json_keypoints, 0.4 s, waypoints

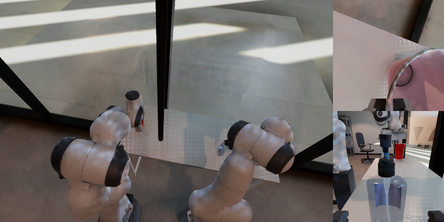R 351 -417 111, 9 94 -33, 100 -9 1, 78. L 460 187 133, 12 1 -99, 96 25 12, 7. Camera -121 -13 1094, 57 3 -82, 9 -100 3
{"right": {"points": [340.3, -529.5, 150.6, 302.4, -412.3, 110.6, 399.5, -421.1, 111.4]}, "left": {"points": [446.2, 186.3, 252.0, 473.2, 190.8, 134.4, 447.5, 184.2, 131.3]}}

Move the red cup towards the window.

{"right": {"points": [342.2, -543.1, 159.4, 299.5, -427.7, 118.8, 397.4, -433.2, 118.5]}, "left": {"points": [447.9, 180.2, 234.4, 489.5, 190.6, 118.9, 435.9, 176.8, 111.8]}}
